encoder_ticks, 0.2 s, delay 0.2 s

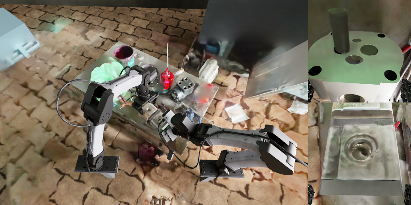R joints 61 73 31 -3 9 9, 186 -31 75, 48 52 -70, 74 -67 1, 94. L joints -34 116 95 -71 15 -81, 288 69 79, -19 -18 -97, 73 -68 -1, 94. Camera -172 25 876, 53 1 -85, 3 -100 1
2745,2878,2402,2010,2153,2152,94,1665,3371,3124,1236,2215,1128,94

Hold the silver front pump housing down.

2739,2884,2399,2040,2155,2152,94,1667,3353,3100,1249,2213,1126,94
